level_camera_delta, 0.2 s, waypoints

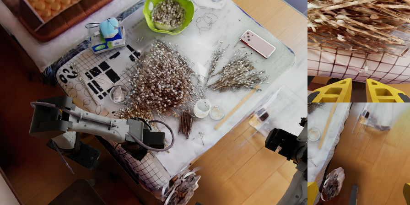R 397 779 172, 19 90 39, 89 1 -45, 94. L -69 1040 215, -3 100 0, 77 2 -63, 14. Camera 1088, 0 93 37, 100 0 0

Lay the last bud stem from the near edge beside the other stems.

R500500500 L507507492501496498501
